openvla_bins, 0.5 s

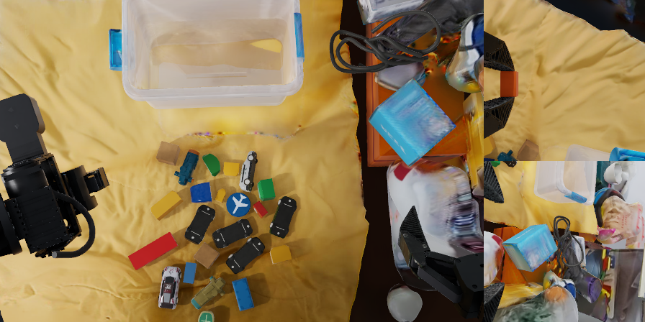R 261 41 772, -12 -68 72, 99 -15 2, 95. L -240 34 885, -9 -7 99, 94 -33 6, 31. Camera 986, 0 -19 -98

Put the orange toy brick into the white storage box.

128 128 128 128 128 128 255 166 64 94 140 129 154 47
